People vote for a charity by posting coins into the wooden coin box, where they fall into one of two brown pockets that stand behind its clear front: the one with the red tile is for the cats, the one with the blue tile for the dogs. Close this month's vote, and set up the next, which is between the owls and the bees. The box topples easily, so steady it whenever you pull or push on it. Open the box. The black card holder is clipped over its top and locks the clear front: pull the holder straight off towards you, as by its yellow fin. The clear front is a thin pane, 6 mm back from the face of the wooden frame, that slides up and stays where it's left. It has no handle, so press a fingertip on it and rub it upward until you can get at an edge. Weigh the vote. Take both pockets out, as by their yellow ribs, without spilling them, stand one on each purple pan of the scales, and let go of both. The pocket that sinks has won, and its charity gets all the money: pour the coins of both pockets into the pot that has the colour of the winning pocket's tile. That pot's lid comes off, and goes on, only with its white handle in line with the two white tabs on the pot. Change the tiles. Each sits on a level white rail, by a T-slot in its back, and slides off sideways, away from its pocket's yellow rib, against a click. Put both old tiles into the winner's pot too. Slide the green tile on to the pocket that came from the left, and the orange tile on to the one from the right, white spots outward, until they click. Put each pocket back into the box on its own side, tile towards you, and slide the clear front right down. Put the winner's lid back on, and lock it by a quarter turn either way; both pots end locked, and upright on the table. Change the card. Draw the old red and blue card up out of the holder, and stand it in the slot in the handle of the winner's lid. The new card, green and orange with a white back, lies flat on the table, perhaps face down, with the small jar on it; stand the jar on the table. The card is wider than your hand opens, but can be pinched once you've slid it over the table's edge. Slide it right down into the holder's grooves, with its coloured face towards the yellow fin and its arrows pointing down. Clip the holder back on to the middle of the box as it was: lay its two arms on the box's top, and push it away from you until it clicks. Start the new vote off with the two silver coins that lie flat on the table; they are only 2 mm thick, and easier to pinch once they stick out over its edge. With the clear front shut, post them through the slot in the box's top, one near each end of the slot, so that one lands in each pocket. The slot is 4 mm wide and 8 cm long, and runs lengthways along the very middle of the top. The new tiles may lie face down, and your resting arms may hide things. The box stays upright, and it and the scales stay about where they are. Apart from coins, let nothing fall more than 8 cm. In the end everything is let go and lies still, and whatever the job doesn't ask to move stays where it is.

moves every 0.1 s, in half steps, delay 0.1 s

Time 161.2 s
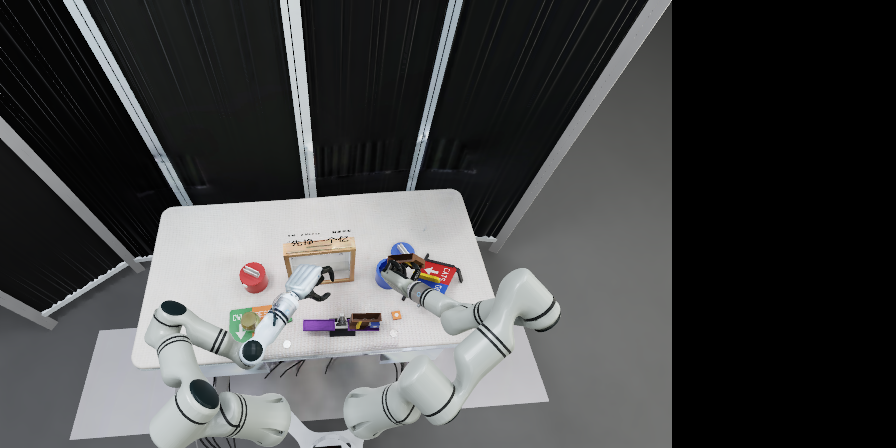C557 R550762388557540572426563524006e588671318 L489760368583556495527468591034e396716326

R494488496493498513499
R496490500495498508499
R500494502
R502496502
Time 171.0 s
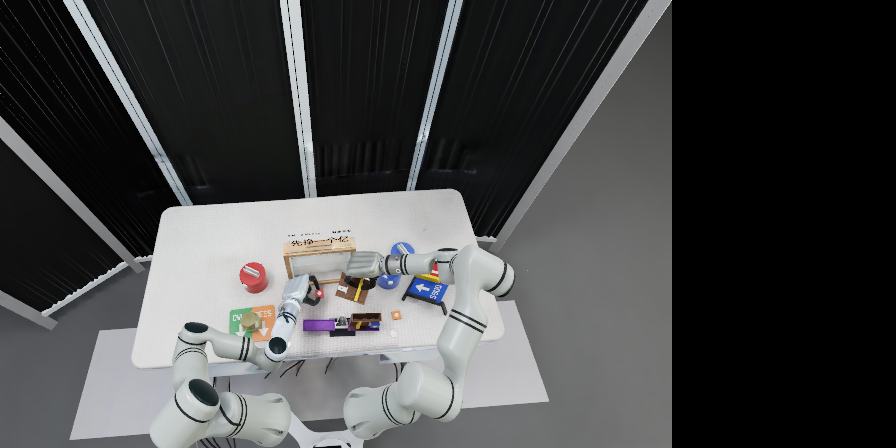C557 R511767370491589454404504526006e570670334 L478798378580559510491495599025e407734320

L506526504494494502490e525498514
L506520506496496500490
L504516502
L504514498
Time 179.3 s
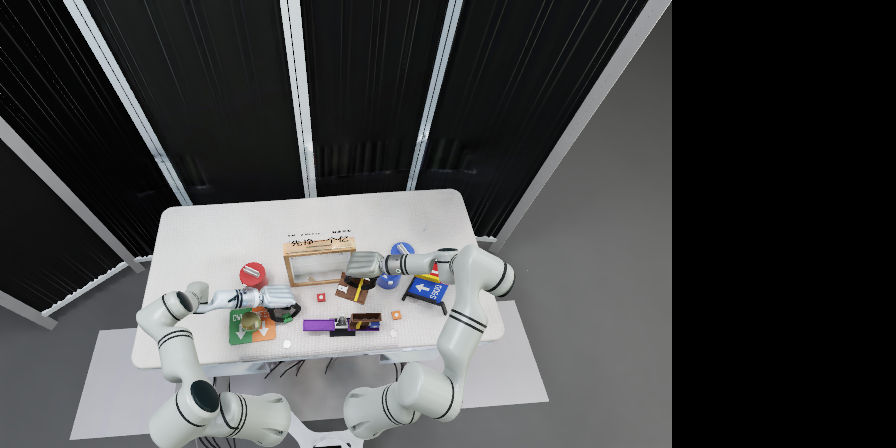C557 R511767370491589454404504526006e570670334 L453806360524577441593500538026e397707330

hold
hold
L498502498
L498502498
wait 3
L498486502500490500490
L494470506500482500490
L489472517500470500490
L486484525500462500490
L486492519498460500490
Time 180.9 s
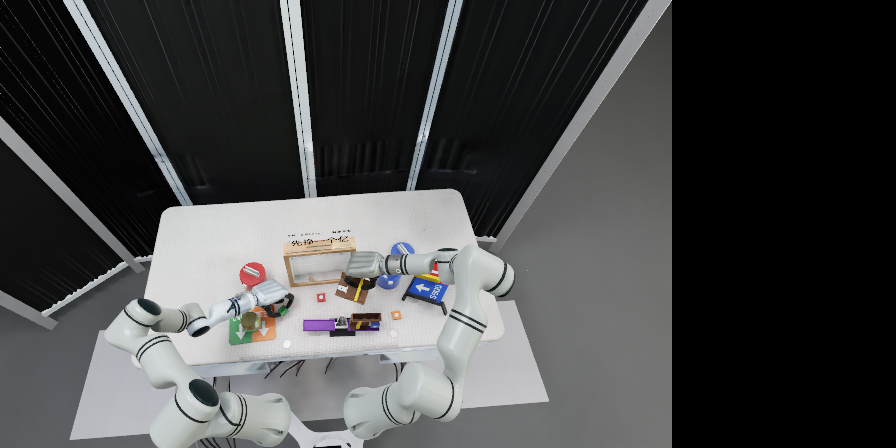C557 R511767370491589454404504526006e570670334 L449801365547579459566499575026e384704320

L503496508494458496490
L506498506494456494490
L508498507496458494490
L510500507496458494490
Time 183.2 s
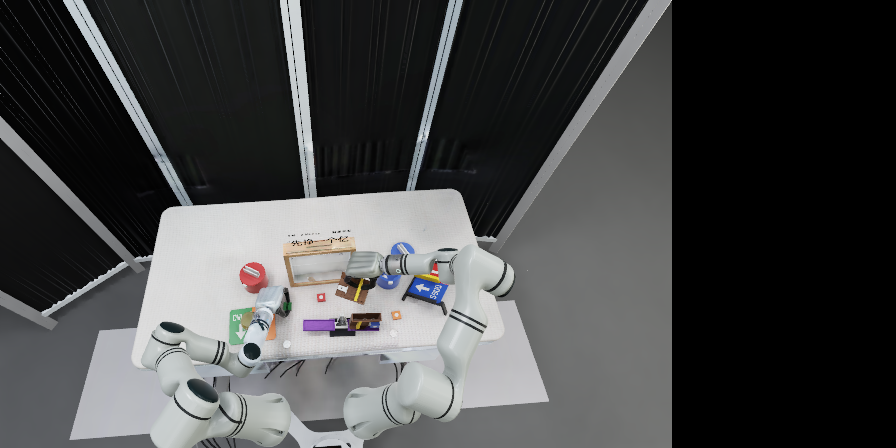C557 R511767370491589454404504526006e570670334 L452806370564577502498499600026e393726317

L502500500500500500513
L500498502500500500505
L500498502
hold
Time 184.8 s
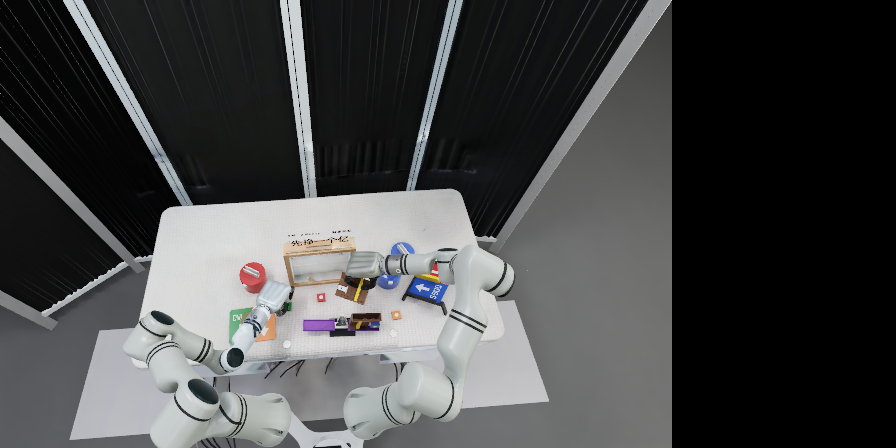C557 R511767370491589454404504526006e570670334 L454796368543590497543483589032e388715320

L496500502517528517500
L500498502517530517500
L500498502517530517500
L500498502515530515500
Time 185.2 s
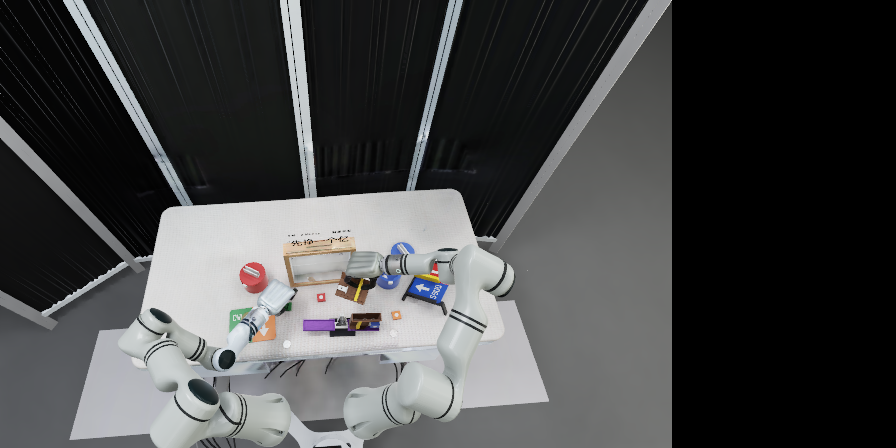C557 R511767370491589454404504526006e570670334 L453796369531595500562479575032e387712321

L498500502515530517500
L498500502517530517500
L500500500517530517500
L500502502517530517500
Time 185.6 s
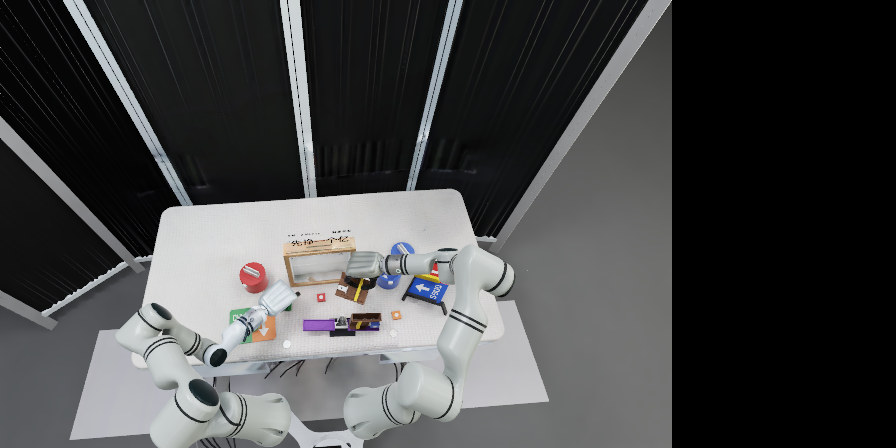C557 R511767370491589454404504526006e570670334 L453796369521598505579480558032e388709323

L500502502517532517500
L498502502517532517500
L498502502517530517500
L500504502517530517500
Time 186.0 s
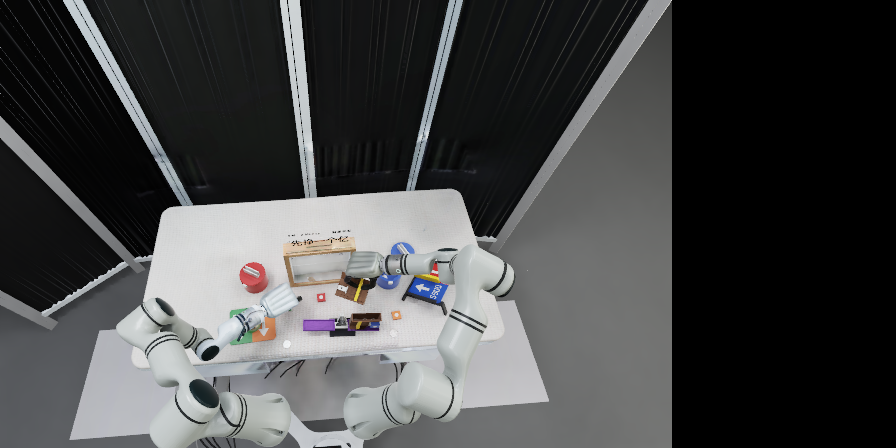C557 R511767370491589454404504526006e570670334 L453797369511599513592485537032e390707326

L500504502515530515500
L500504502515530515500
L500504502517530517500
L500504502517530517500
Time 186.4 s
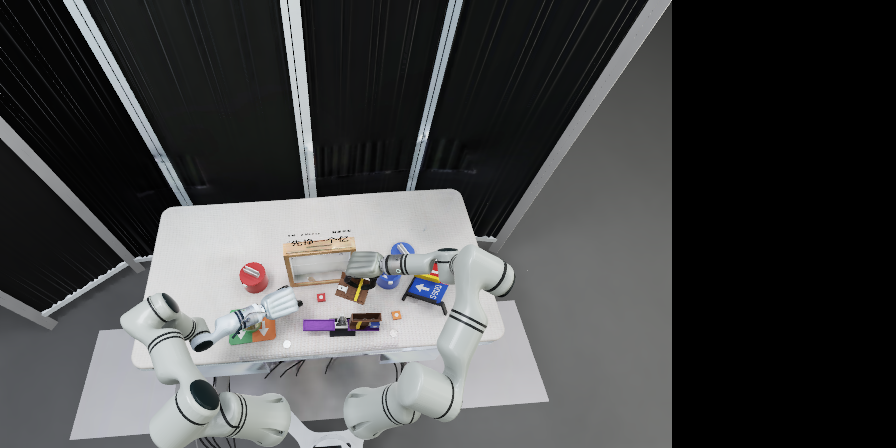C557 R511767370491589454404504526006e570670334 L453798369503597522599494516032e393705328

L500502502517530515500
L502502500509518509500
L502500498504506502500
hold
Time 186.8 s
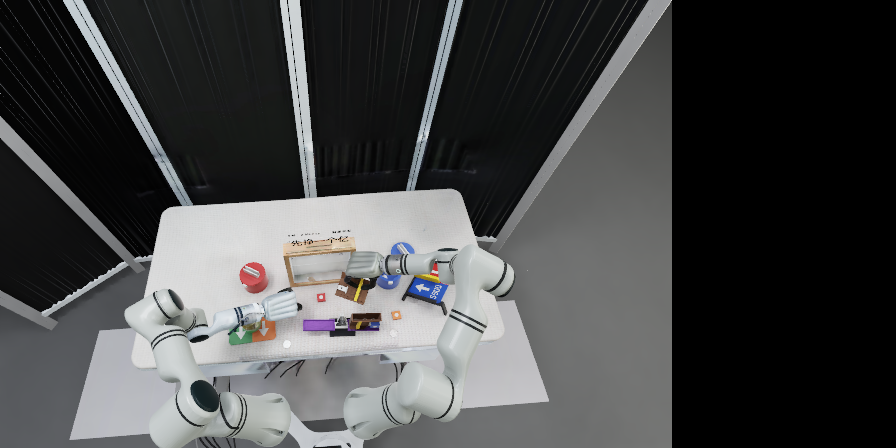C557 R511767370491589454404504526006e570670334 L453798369499596529600500503032e395704330

hold
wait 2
L500514498
L498524498
L498526496498498500500
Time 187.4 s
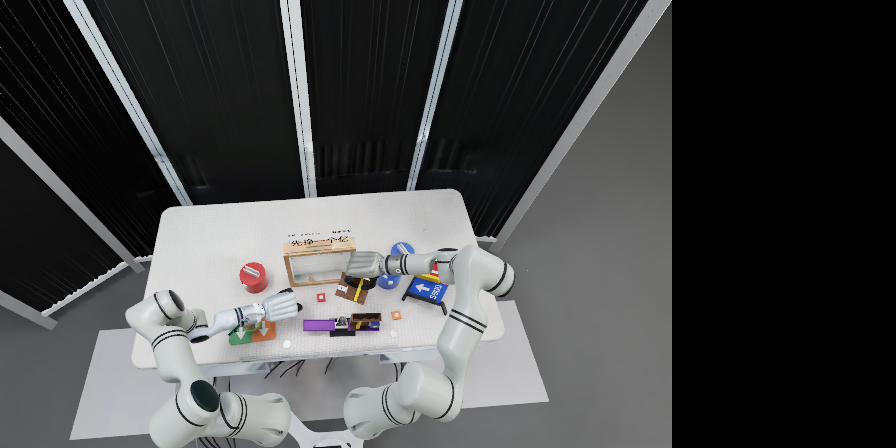C557 R511767370491589454404504526006e570670334 L453800369499595530600500503032e395706329

L498520498
L498518500
L498512500
L500512498
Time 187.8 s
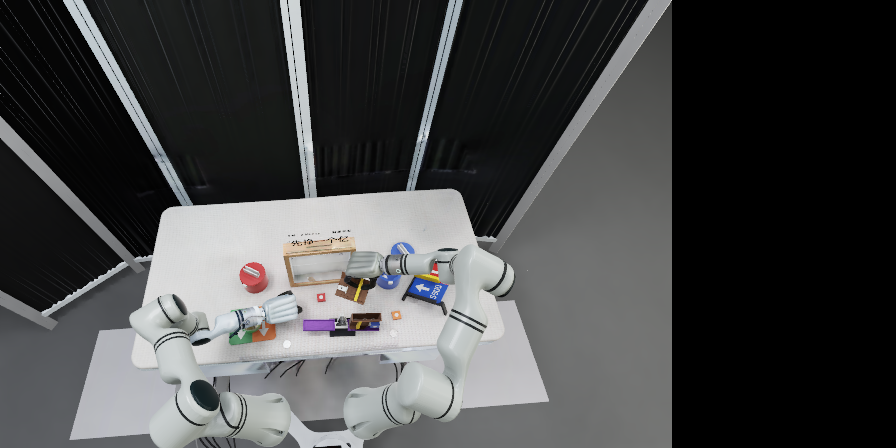C557 R511767370491589454404504526006e570670334 L452804369499596529600500503032e396710328

L500514500
L500516498
L500510498
hold
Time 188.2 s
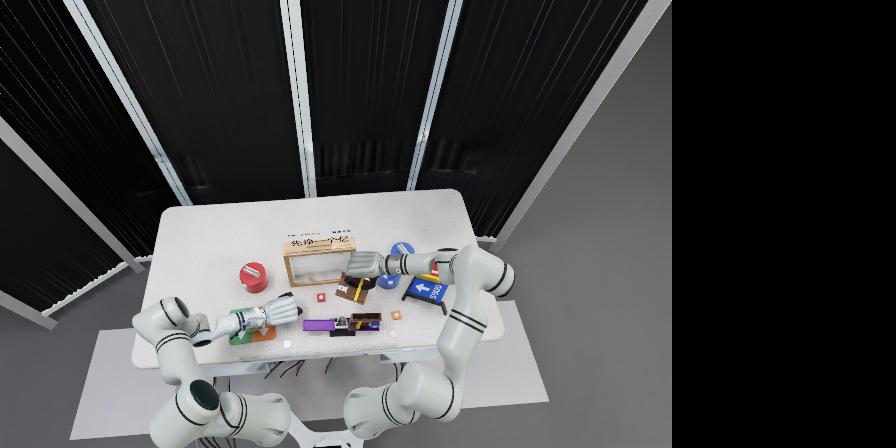C557 R511767370491589454404504526006e570670334 L452806369499596529600500503033e396712328

L500500500500498500465
L500500500500498500465
L500500502500500500480
L498500504500500500480
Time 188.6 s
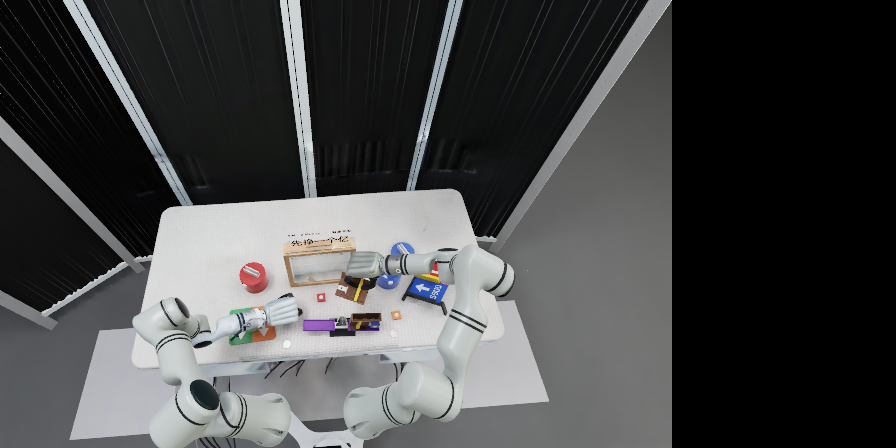C557 R511767370491589454404504526006e570670334 L452806369499596529600500504025e396712328

L498500502500500500480
hold
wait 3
L502482498494496498490
L504464494488492495490
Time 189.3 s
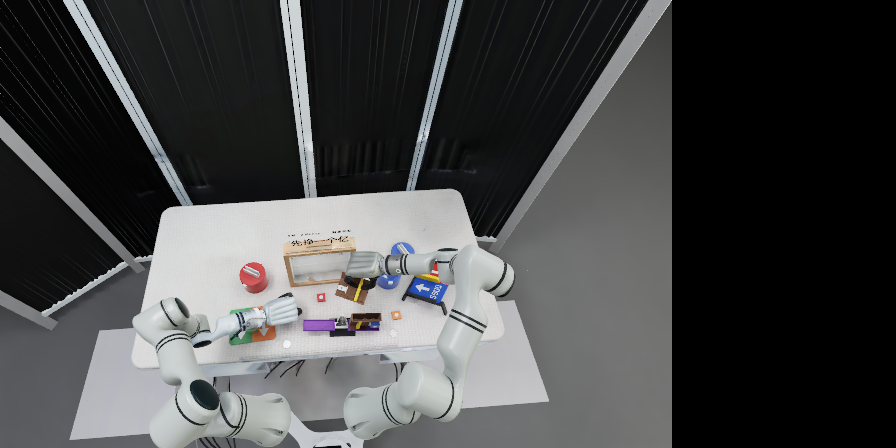C557 R511767370491589454404504526006e570670334 L452805368499596527600499504025e396710328

L506462494481488492490
L507474490473484488490
L509478491471484488490
L509480489471484488490
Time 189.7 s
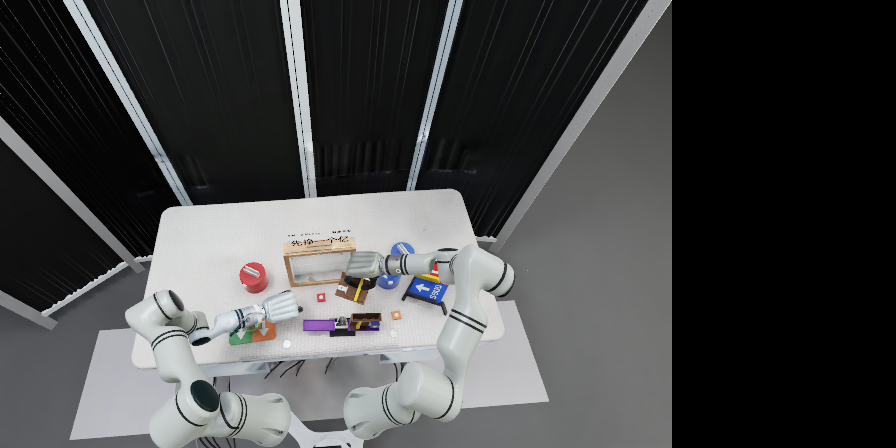C557 R511767370491589454404504526006e570670334 L454800365505599509599493516025e395703330

L509480493471484488490
L509484493471484488490
L508486497473484486490
L506490496473482486490
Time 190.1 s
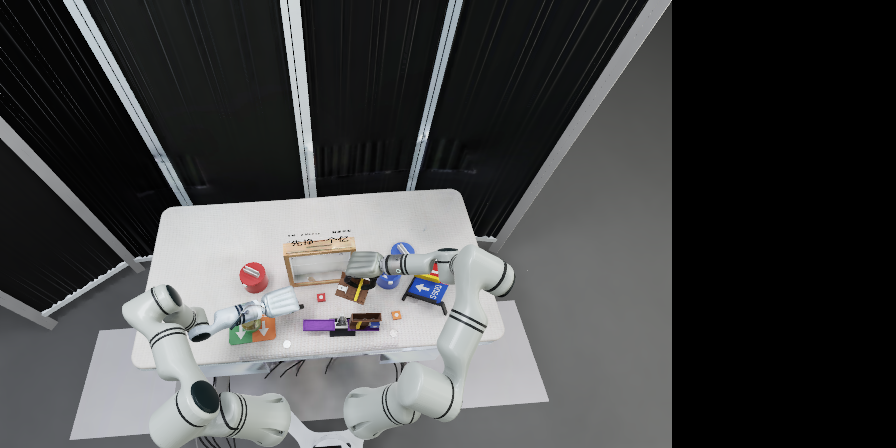C557 R511767370491589454404504526006e570670334 L456797363516598488595488530025e395699330

L506490500473482486490
L506492500473484486490
L506494504473484486490
L504496504473484488490
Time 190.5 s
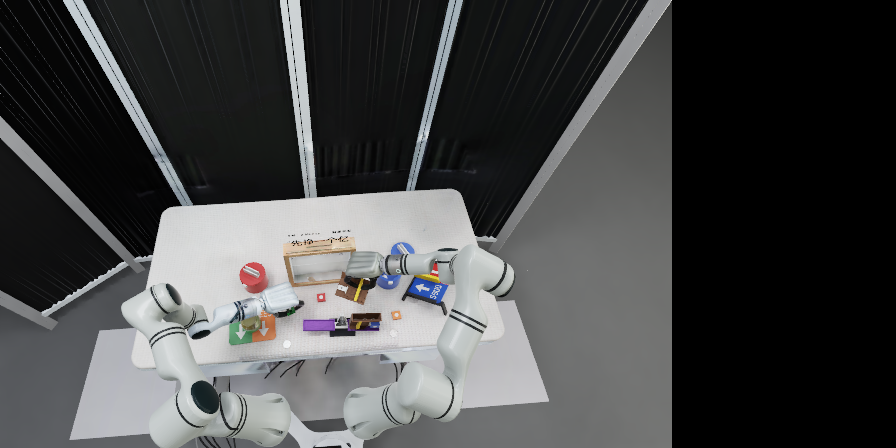C557 R511767370491589454404504526006e570670334 L457795362530591470588486544025e396698331

L504498502473484488490
L504498502473482486490
L504500504473482486490
L504502504473482484490
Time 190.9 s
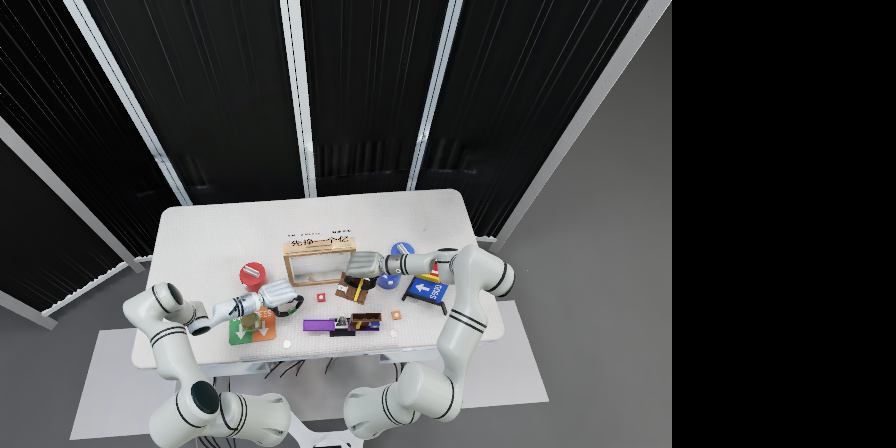C557 R511767370491589454404504526006e570670334 L458794362544579457580487558025e396699331

L502504506475482484490
L502506506475484484490
L503508508473484484490
L501512510473484484490
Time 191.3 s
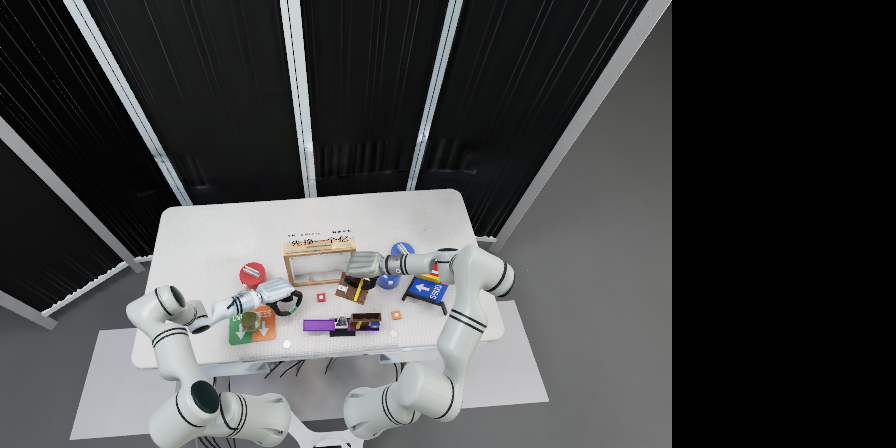C557 R511767370491589454404504526006e570670334 L459795364559562449570491571025e397703331

L501516512475482484490
L499520516475482484490
L499520516477486486490
L499520514483490491490
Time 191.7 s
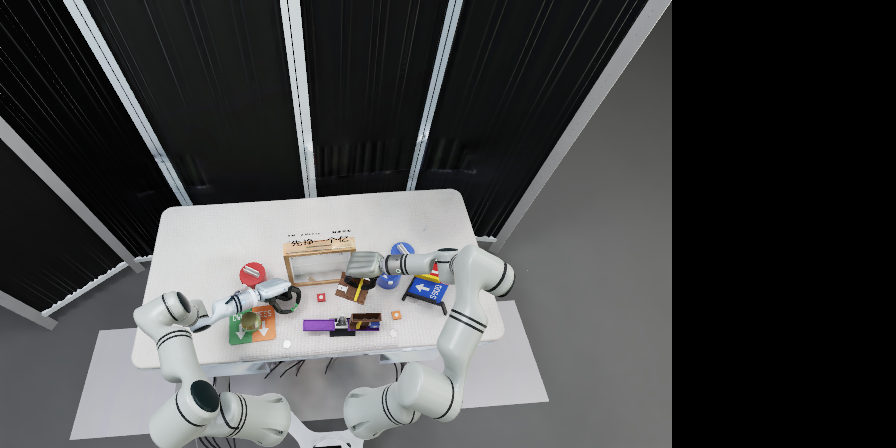C557 R511767370491589454404504526006e570670334 L458798367572544447560498580025e398710330

L501518510487492491490
L500512504492494493490
L500512500
L500512500
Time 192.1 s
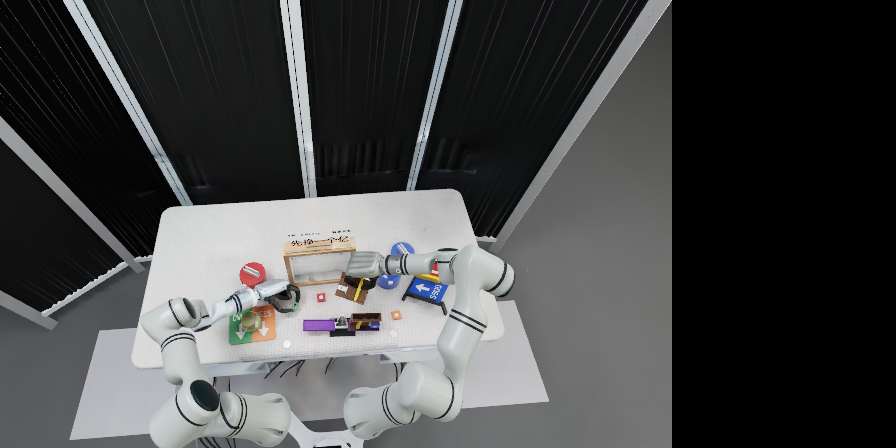C557 R511767370491589454404504526006e570670334 L458801368577538448556500583025e400715329

L500514500
L502516498
L502510498
L500504498
